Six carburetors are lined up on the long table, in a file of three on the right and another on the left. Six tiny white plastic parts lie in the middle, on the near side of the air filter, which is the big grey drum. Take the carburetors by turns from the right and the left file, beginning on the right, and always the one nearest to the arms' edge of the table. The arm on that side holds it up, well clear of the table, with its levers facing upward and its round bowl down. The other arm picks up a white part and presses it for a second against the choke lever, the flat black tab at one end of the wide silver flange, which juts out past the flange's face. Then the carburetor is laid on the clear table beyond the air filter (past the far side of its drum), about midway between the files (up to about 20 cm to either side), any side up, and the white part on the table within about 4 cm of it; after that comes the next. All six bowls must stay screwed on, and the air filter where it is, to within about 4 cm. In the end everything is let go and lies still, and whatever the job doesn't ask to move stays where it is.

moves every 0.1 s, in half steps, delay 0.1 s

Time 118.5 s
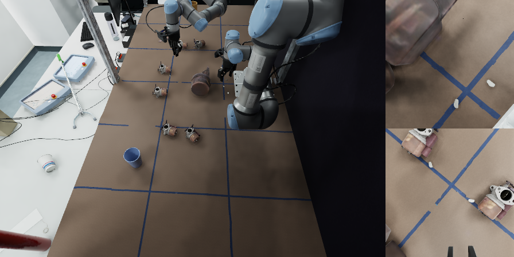C556 R468709544501600500439501579022 L553735510500600500581500559078

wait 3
R500508508
R506524534
R514548573500502500500
R529574623500504500500
R546596672500506500500
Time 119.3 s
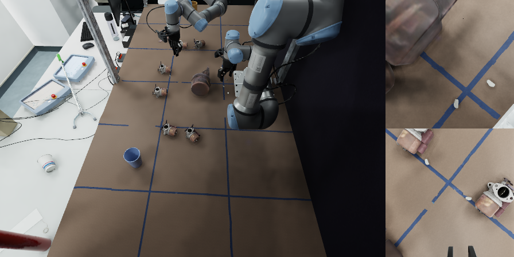C556 R469711548501600500440501580022 L553735510500600500581500559078

R564610715500508502500
R556586677500506502500
R571584700500508502500
R589578721500508500500
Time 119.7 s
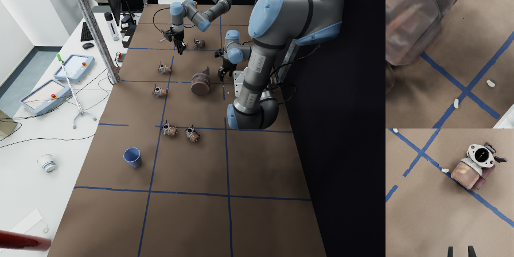C556 R475723570501600500442500581022 L553735510500600500581500559078

R576558680500506500500
R596554703500508500500
R612542716500508500500
R631530733500510500500
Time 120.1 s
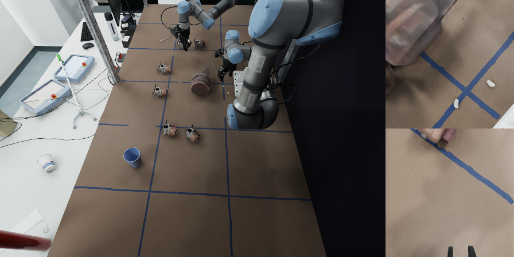C556 R485732594501600500444500583022 L553735510500600500581500559078

R608518684500508500500
R614504678500508500500
R613494664500506500500
R613486656500506500500
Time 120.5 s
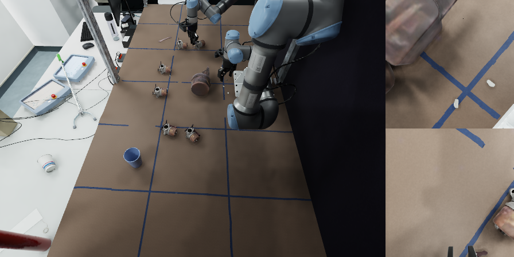C556 R498735619501600500448500585022 L553735510500600500581500559078

R604482636
R582482602
R554484565
R532490536
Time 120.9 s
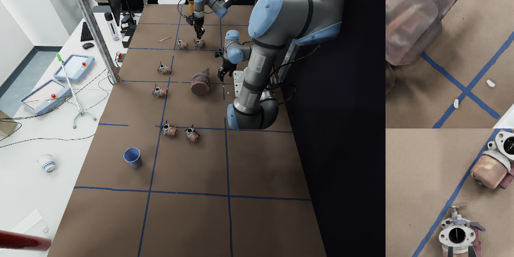C556 R511733636501600500449500586022 L553735510500600500581500559078

R517494517
R508496508
R504498502
hold
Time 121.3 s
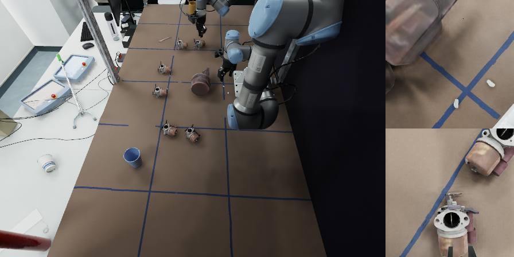C556 R514732639501600500450500586022 L553735510500600500581500559078

hold
hold
hold
R500508500500500500540 L500508502500502500460
R502514500500498500540 L498514502500502500460
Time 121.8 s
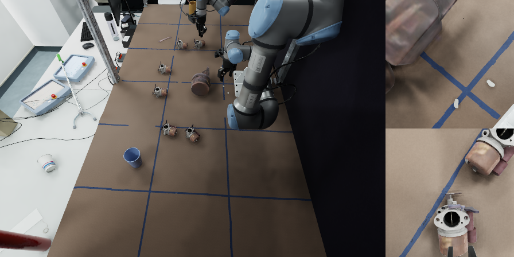C556 R514732639501600500450500586022 L553735510500600500581500559078

R504526500500494500540 L498526504500504500460
R504536502500490500540 L496536506500506500490
R504534502500490500540 L496534506500506500460
R504538502500492500538 L496536504500506500473
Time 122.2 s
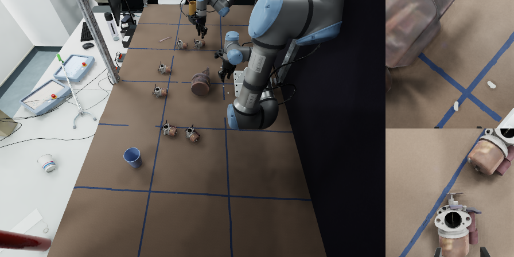C556 R514734639501600500448500585056 L553738511500600500582500558043

R502538500500494500527 L498536504500504500483
R500538500500496500527 L498536502500502500483
R500538500500498500519 L498534502500502500494
R500536500500498500505 L500534500
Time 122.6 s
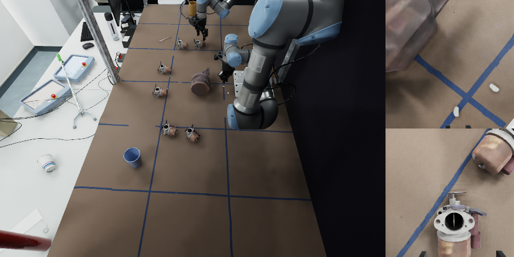C556 R514739639500600500446500584086 L552742511500600500583500556021

R500534500 L500532498
R500532500 L500530498
R500526500 L502524498
R498524500 L502522498
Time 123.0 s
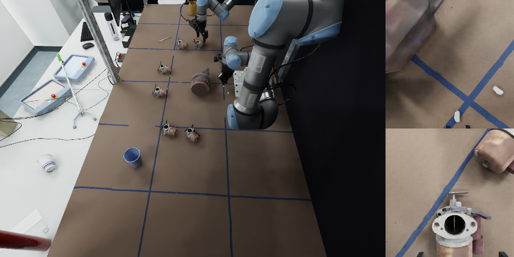C556 R515743639500600500445501584088 L552745511500600500583500556020

R498522500 L502520500
R498520500 L502520500
R500520500 L502518500
R500518500 L502518500
